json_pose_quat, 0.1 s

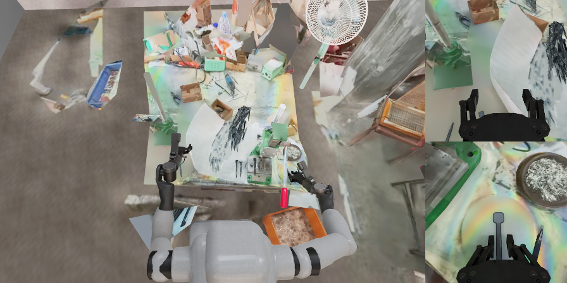R 454 -439 15, 61 29 -74, 43 -90 0, 20. L 565 216 257, 79 -13 -60, -15 -99 1, 72. Camera 54 48 1408, 42 0 -91, -2 -100 -1
{"right": {"position": [0.454, -0.439, 0.015], "rotation": [0.080, -0.909, -0.204, -0.354], "gripper": 0.020}, "left": {"position": [0.565, 0.216, 0.257], "rotation": [0.040, 0.893, -0.067, 0.443], "gripper": 0.072}}

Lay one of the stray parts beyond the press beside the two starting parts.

{"right": {"position": [0.454, -0.438, 0.012], "rotation": [0.080, -0.909, -0.204, -0.355], "gripper": 0.019}}
